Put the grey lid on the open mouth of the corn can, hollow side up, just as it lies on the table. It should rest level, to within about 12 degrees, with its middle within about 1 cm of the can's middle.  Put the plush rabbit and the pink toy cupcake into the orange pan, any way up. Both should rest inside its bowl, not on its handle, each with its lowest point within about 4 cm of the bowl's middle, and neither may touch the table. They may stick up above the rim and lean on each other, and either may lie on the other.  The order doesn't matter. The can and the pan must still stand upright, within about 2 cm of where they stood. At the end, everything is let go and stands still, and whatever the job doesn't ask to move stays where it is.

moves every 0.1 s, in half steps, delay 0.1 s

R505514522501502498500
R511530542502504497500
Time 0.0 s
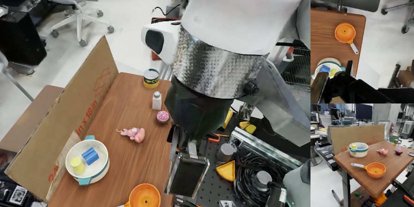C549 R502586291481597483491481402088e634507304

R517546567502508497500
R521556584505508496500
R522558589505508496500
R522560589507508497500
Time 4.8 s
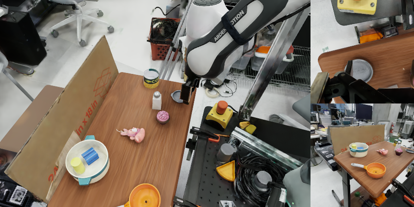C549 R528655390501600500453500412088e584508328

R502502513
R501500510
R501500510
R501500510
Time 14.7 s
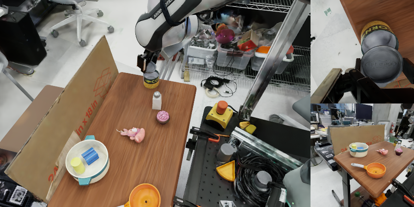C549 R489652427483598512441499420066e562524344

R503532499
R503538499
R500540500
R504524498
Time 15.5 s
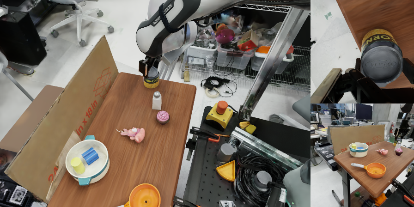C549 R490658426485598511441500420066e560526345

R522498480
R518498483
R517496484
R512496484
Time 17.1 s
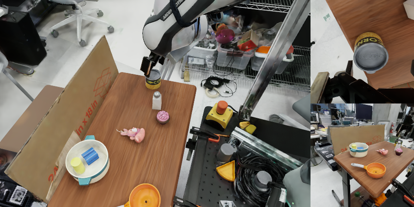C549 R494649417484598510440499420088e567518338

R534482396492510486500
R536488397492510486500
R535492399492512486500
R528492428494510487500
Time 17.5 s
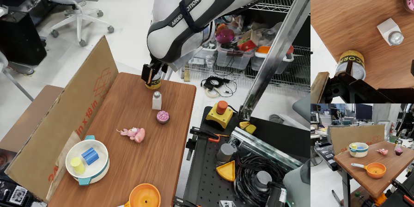C549 R497647401488599507437498422088e572513332

R527496430496510488500
R527500427496510488500
R527504423494512487500
R522502434496510488500
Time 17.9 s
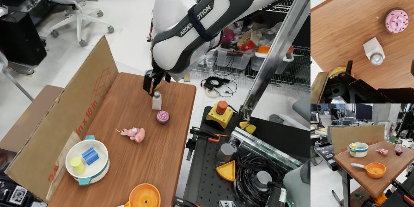C549 R499647389492600504435498424088e575510328

R519506446497510489500
R517510457497508489500
R517514466497508489500
R513516471498508492500
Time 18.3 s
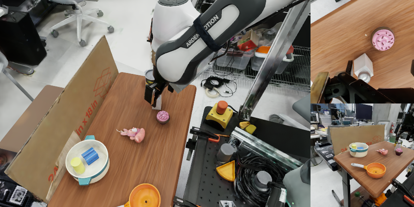C549 R501649380495600501433498426088e577509325

R509512478498508492500
R505508484500506493500
R501508491501506494500
R498512496501506494500
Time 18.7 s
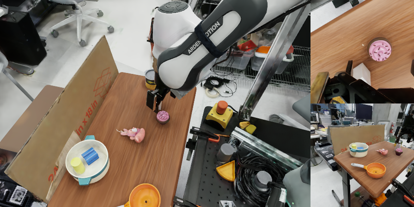C549 R503652376498600499432498427088e576509325

R497516501500506496500
R496520502500504496500
R495522504502504497500
R491520506502506497500
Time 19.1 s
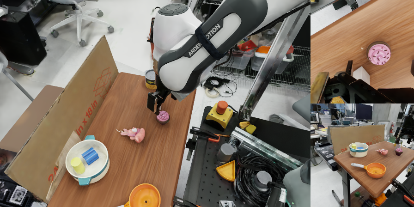C549 R504653375499600499432498427088e576509325

R490516508502506497500
R489512510504506498500
R486510510504506498500
R486510510504506498500
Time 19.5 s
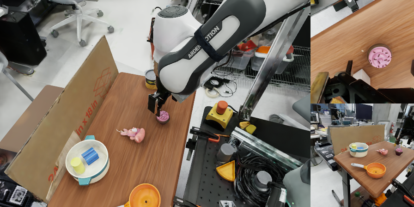C549 R505654375499600499432498427088e576510325

R486510510504504498500
R488508511
R490506513
R493502512
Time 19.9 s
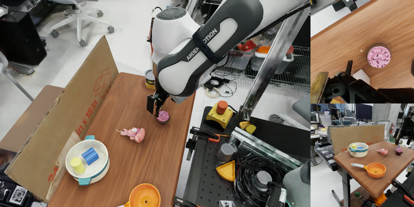C549 R504655374499600499430499428088e574510325

R496500510
R500500507
hold
R503498499
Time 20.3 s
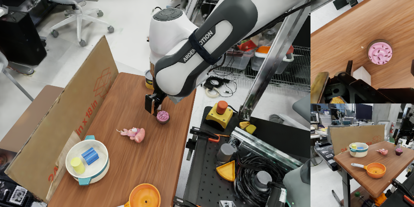C549 R503655376500600500430500428088e573511325

R504498498
R502498497
R502498497
R502498497
R502498497
R502498497
R502498497
R504498498
R504498498
R504498498
R504498498
R504498498
R503518495
R503540492
R502556489
R497566489
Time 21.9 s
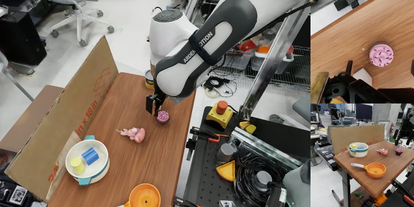C549 R504657376501600500430501428088e572511325

R491562492
R489554495
R488538500
R488524504
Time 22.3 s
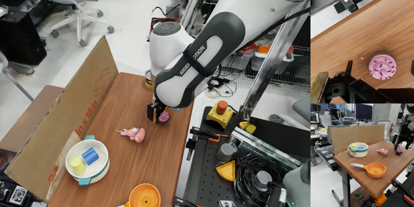C549 R505664374503600500430502428088e568514326

R487514506500500507500
R487510506500500507500
R491510504500500504460
R495508504499500502460
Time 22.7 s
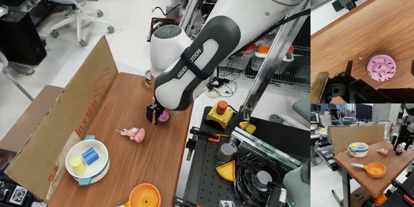C549 R503665374501600500430500428086e566515327

R498506503500500500460
R498502503500500500460
R496500502500500500460
R497498501500500500460
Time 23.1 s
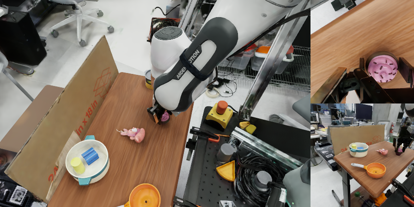C549 R503666374500600500430500428053e566515328

R498500499500500500460
R500500500500500500460
R500482500500502500460
R500464500
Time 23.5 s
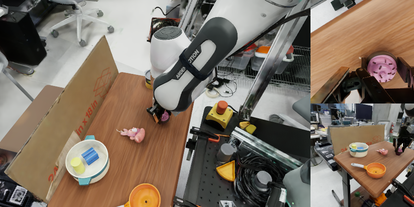C549 R503666374500600500430500428050e566515328

R501436494
R504410486498500499490
R504412455499494497490
R502424426499490497490
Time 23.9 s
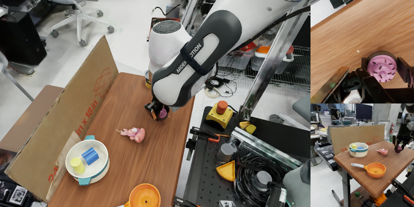C549 R501661375499600500431499428050e568513326

R503444412500490496490
R508466397500488496490
R510480393500488496490
R511486391500488496490
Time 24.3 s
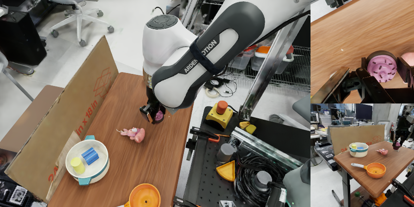C549 R497654364498600500436499423050e574510322

R508486392500488496490
R505486393501486498490
R504484394501486498490
R505484397501486498490
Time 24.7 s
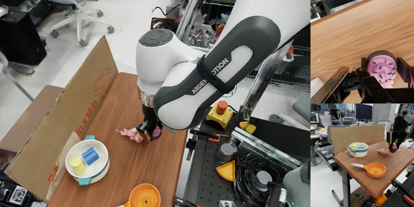C549 R495654349499600499442499418050e575509319

R504484399503488499490
R505486402503488499490
R503486401503488499490
R503486401503486499490
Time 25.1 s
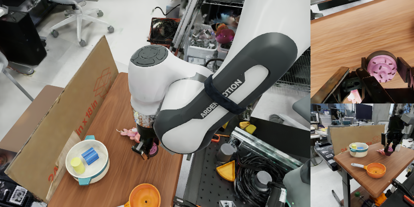C549 R492654334500600498449498414050e575508315

R504486403504486500490
R503486405504486500490
R501486407504488500490
R501486416504488500490
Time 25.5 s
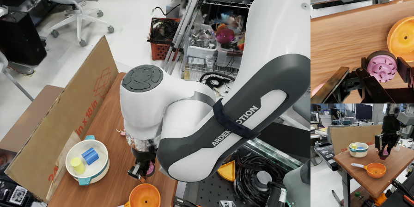C549 R490654319500600498457498410050e575508312

R501488437504492500490
R501488449504494500490
R499490460504494500490
R499492464504496500490
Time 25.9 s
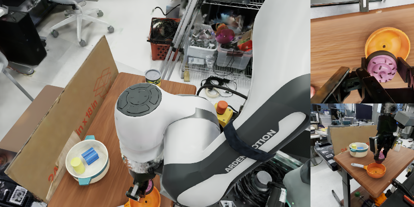C549 R489654308500600498462498407050e574508309

R499494467504496498490
R499496471
R500498477504498498490
R502504482
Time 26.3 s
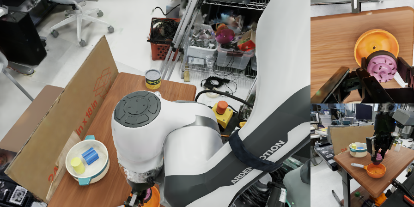C549 R488653303499600498465498406050e574508308

R504510486
R503514488
R503516488
R502512489
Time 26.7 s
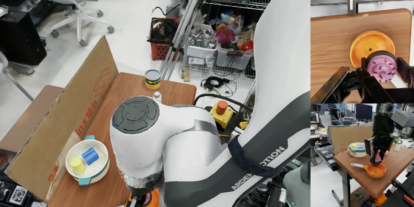C549 R488654301500600498466498406050e573509308

R500508493
R500504496
hold
hold
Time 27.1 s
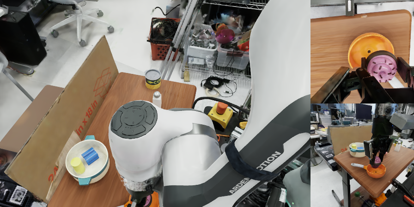C549 R488655300500600498466498406050e572509308

hold
hold
hold
hold
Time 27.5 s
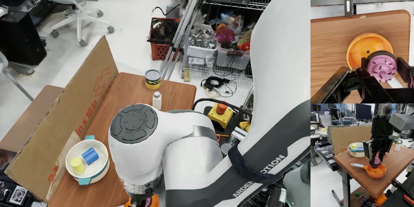C549 R488655299500600499465499406050e572509307

R501500506
R500500504
hold
hold
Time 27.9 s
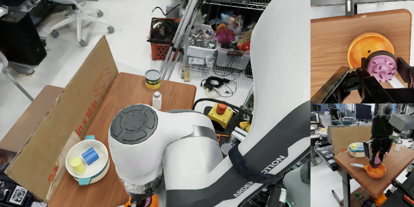C549 R488655300500600500465500406050e572509307

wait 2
R501516498
R502532497
R502540497
R505546496
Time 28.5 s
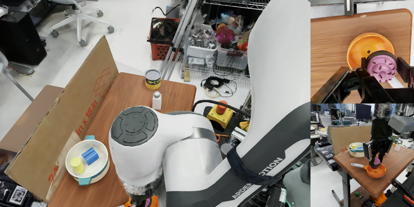C549 R488657300500600500465500406050e571510307

R504538498
R504530498
R501516498
R500506500
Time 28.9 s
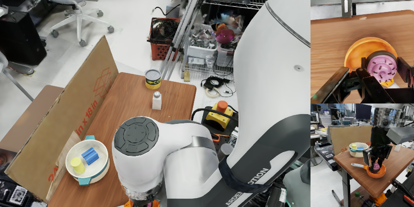C549 R488663299500600500465500406050e567512307

hold
hold
R499498502500500500538
R500498500500500500538
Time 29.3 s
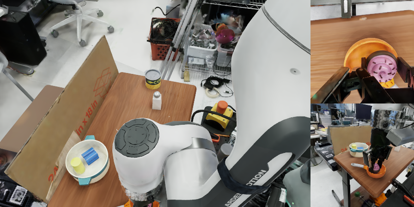C549 R488663299500600500465500406050e566512307

R500498500500500500538
R500498500500500500530
R500478500500500500521
R500460500500500500512
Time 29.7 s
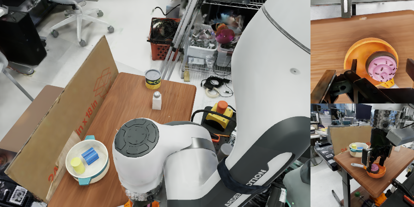C549 R488663299500600500465500406080e566512307

R501430506
R504404512499502494500
R503410540496504488500
R499426566492506483500
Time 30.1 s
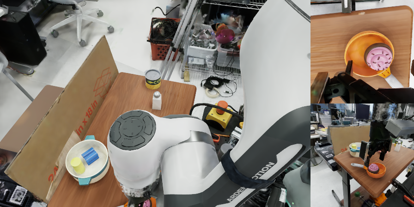C549 R486655300500600500464500407088e570510308

R497450581488508481500
R493474590488508478500
R489488590486506477500
R484498587486506477500
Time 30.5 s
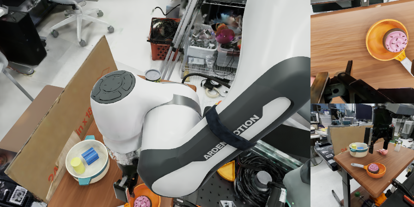C549 R485648313507600498460501408088e573509310

R485506559486504482500
R481508557486504482500
R480508558484504481500
R477506571482504479500
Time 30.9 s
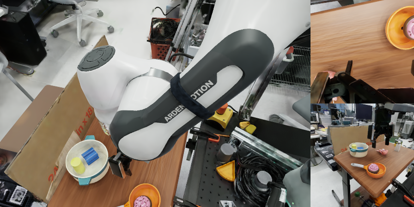C549 R483648325515599494456501410088e568512314

R480506556484504483500
R479506560484504483500
R478506562483504482500
R475504571482506479500
